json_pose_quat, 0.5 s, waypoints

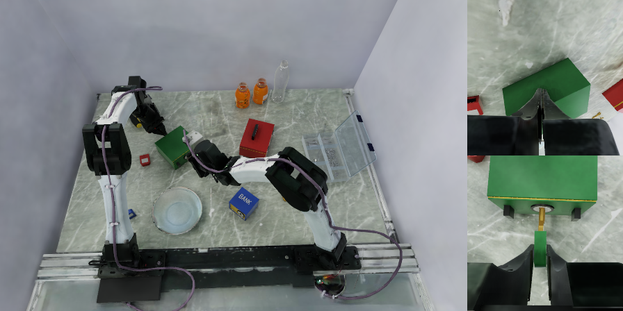R 341 115 43, 59 56 -58, 69 -73 0, 14. L 481 243 58, 20 -28 -94, 43 -84 34, 0. Camera -175 -1 952, 52 -2 -85, -3 -100 0
{"right": {"position": [0.341, 0.115, 0.043], "rotation": [0.171, -0.827, -0.329, -0.422], "gripper": 0.014}, "left": {"position": [0.481, 0.243, 0.058], "rotation": [0.163, 0.956, 0.234, 0.067], "gripper": 0.000}}

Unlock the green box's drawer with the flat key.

{"right": {"position": [0.338, 0.109, 0.044], "rotation": [0.165, -0.831, -0.329, -0.418], "gripper": 0.000}, "left": {"position": [0.475, 0.239, 0.052], "rotation": [0.165, 0.957, 0.235, 0.044]}}
